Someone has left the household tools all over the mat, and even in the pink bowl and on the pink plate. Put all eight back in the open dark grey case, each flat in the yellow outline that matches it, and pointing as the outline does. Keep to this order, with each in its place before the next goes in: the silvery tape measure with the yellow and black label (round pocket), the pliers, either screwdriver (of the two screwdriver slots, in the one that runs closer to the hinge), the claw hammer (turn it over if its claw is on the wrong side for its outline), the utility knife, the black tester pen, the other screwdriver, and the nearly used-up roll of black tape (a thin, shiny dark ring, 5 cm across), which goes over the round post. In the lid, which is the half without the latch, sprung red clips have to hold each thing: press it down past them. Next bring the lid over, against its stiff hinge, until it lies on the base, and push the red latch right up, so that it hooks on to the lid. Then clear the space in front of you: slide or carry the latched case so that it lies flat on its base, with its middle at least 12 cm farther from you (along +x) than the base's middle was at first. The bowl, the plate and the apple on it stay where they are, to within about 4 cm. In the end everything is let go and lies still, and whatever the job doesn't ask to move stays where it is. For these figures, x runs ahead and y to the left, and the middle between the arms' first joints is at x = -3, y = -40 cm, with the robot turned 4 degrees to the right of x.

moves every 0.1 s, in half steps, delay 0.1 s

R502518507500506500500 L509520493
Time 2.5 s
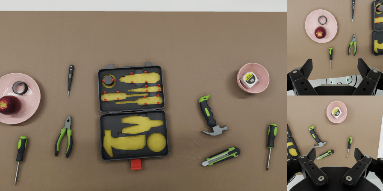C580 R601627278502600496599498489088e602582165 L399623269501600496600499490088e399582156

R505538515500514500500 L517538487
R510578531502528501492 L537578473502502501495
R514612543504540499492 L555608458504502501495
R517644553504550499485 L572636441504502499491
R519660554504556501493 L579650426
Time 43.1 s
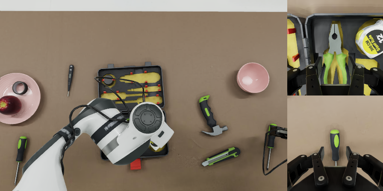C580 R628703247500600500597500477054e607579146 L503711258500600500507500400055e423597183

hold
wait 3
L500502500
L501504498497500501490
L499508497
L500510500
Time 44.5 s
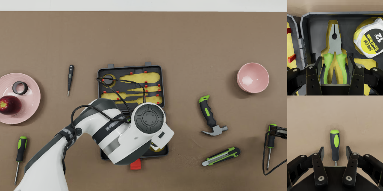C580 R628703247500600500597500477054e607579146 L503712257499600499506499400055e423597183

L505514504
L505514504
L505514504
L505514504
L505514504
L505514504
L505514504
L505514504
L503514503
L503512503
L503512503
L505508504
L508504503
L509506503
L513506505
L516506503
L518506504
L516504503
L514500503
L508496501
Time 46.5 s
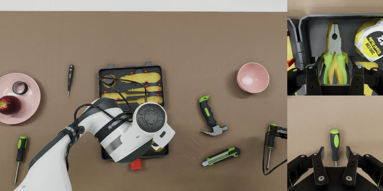C580 R628703247500600500597500477054e607579146 L504713257499600499505499400055e424598184

L504498499
L503498499
L501500498
L498500499
L496500499
L496500499
L496500499
L496500499
L496500499
L496500499
L496500499
L496500499
L496500499
L496500499
L496500499
L496500499
L496500499
L496500499
L496500499
L496500499
L496500499503498499514
L496500499503498499509
L496500499503498499509
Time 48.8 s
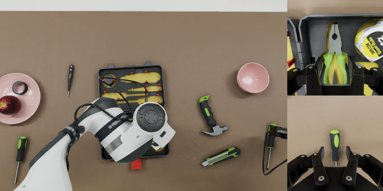C580 R628703247500600500597500477054e607579146 L504713257499600499505499400057e424598185

L495498496
L496498494
L496498494
L496498494
L496498494
L496498494
L496498494
L496498494
R499518502 L496488494
R499536504 L496480494
R499546504 L496468494
R501552504 L496456494
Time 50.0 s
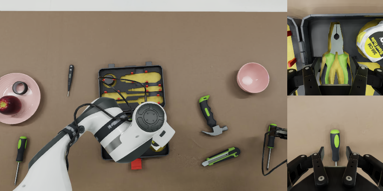C580 R627704247500600501597500477054e607579146 L504713258500600499505499400063e424598184

R502552507 L494424494
R503550510 L494394494
R504538512 L452382487500480500500
R504528512 L409382480498462499500
R504520514 L360400469496444501500
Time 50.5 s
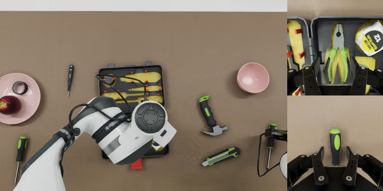C580 R627710246500600501597500477054e607579149 L503705259500600502509502400063e422595180

R502516513 L324418458496434501500
R502514513 L307428450496428501500
R502514511 L304434443496424501500
R502510511 L310434438496424499500
R500506511 L314436438496424499500
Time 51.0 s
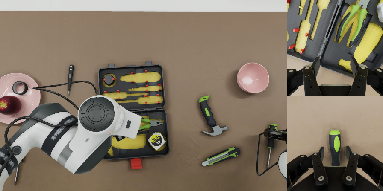C580 R627712247501600500597499477054e607579151 L473693259499600501549502413063e412585165

R499500508 L318436437496424499500
R498498506 L323438437496422499500
R497496501 L329440439497424497500
R497496497 L335440439498424495500
R498498495 L353454441498432495500
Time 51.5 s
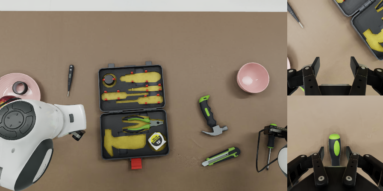C580 R628713248500600500597500476054e607580153 L438683256498600501584503446063e405581146

R498498495 L371466444496438494500
R498498495 L423498449496458494500
R498498495 L465526456496474494500
R498498495 L498538463496488494500
R499498496 L510540472498492495500
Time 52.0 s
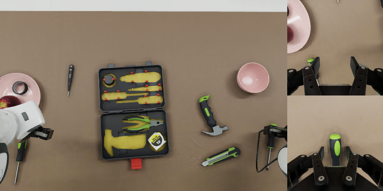C580 R627713248500600500597500477054e607580153 L417682251498600501596502472063e403580137

R499498496 L512524477498494495500
R499498496 L515510482498496495500
R499498496 L516500485498496495500
R499498496 L515496486498496495500
R499496497 L515496486498496495500
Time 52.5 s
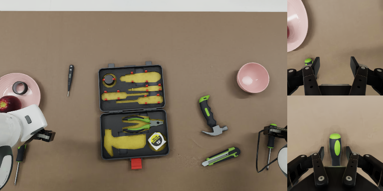C580 R627713248500600500597500477054e607580153 L417687250498600501596502474063e403580137

R499496497 L515496486498498495500
R499496497 L513496488
R499496497 L506496489
R499496497 L500494489
L495494490
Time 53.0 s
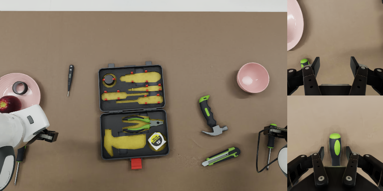C580 R627713248500600500597500477054e607580153 L419687249500600500597500475063e403580137

L494494492
L496494494
L499494496
L499496496
L501500498
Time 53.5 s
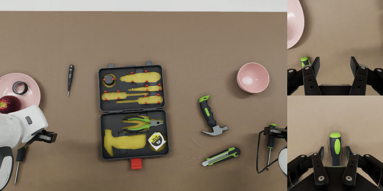C580 R627712248500600500597500477054e607580152 L419686248500600499597500475063e403580137

hold
hold
hold
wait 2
R502502501500500500460
R502502501500500500460
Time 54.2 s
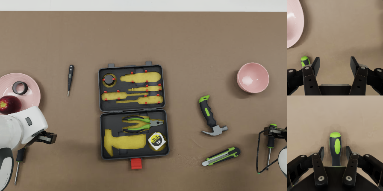C580 R627712248500600500597500477053e607580152 L419686248500600499597500475063e403580136

R501502503500500500460
R499502502500500500464
R499502502500500500474
R499502502500500500474
R499502502500500500474
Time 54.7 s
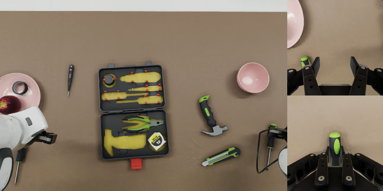C580 R627712248500600500597500477027e607579152 L419686248500600499597500475063e403580136

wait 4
R501482503
R501464503
R499426502
R497390501
R475380506500508500490
R453384513501516498490
R407418522501532498490
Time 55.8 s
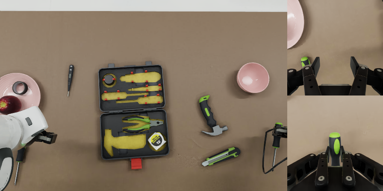C580 R625698249499600500597501475027e606579145 L419686248500600500597500475063e403580136

R372448533499544497490
R345474542499552497490
R335486547497554497490
R335490552496556499490
R339494557494558498490
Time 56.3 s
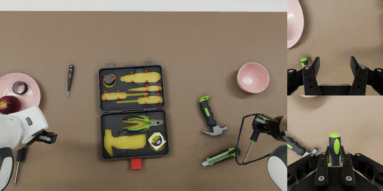C580 R599691254499600503588502452027e603579142 L419686248500600499597500475063e403580136

R342498563494560500490
R339500566494560500490
R336502567494560500490
R334502566494558500490
R332500567494558500490
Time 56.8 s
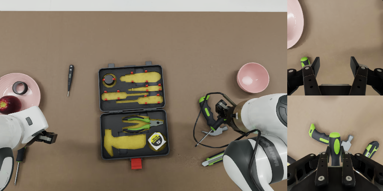C580 R564689263499600503563503423027e597580154 L419686248500600499597500475063e403580136

R333500568494558500490
R335500571494560498490
R337502571495560496490
R340504574496558494490
R343506576496556494490
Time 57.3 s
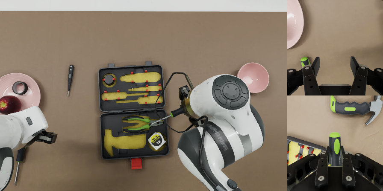C580 R534687270497600501535502407027e591584168 L419686248500600499597500475063e403580136

R364518571496550494490
R385530567498544493490
R431548556498532493490
R469560544501520492490
R499556533501512492490
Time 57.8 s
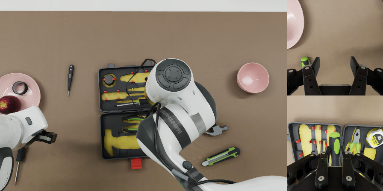C580 R510690277496600500512500401027e581593183 L419686248500600500597500475063e403580136

R511546529503510492490
R510534525504508495490
R508530524504508495490
R509532522505508493490
R510536520505508493490
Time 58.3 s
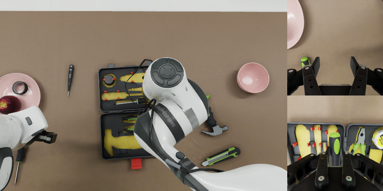C580 R509697279497600498510499400027e579596187 L419686248500600500597500475063e403580136

R510532520505506493490
R510526519505506493490
R510518519505506493490
R511514517505506493490
R510512519505506493490
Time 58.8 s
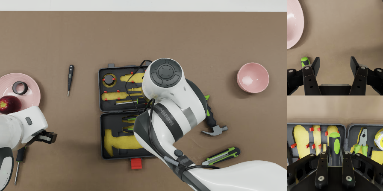C580 R509699279497600498510498400027e579597188 L419686248500600500597500475063e403580136

R510512519505506493490
R507512515503506497490
R502508511
R499504508
R500500506
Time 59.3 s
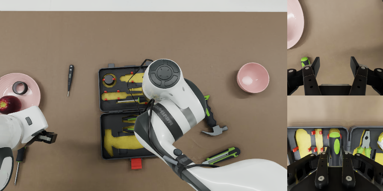C580 R510701281500600500507500400027e579598188 L419686248500600500597500475063e403580136

R499498504
hold
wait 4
R501504498500502500490
R501506498
R501510498
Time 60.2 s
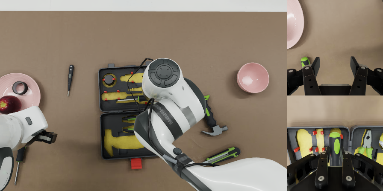C580 R510701281500600500506500400027e579598189 L419686248500600500597500475063e403580136

R501514498
R501518498
R500518500
R501522498
R501526498
